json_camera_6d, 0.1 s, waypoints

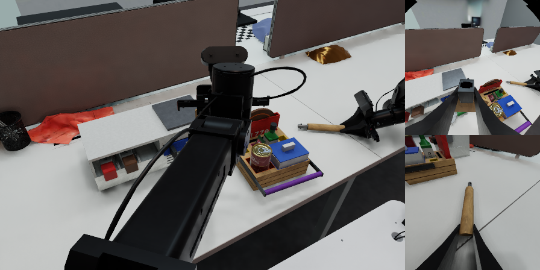R 470 -22 973, -90 25 36, 12 -64 76, 24. L 36 -91 615, -4 -42 91, 100 -2 3, 26. Camera 631, 0 -76 -65
{"right": {"position": [0.470, -0.022, 0.973], "rotation": [-0.420, -0.723, -0.548, 0.122, -0.644, 0.756], "gripper": 0.024}, "left": {"position": [0.036, -0.091, 0.615], "rotation": [-0.006, -0.909, -0.417, 0.999, -0.021, 0.033], "gripper": 0.026}}

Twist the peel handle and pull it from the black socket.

{"right": {"position": [0.471, -0.021, 0.973], "rotation": [-0.421, -0.722, -0.550, 0.121, -0.645, 0.754], "gripper": 0.038}, "left": {"position": [0.036, -0.091, 0.615], "rotation": [0.005, -0.910, -0.415, 0.999, -0.013, 0.041], "gripper": 0.000}}
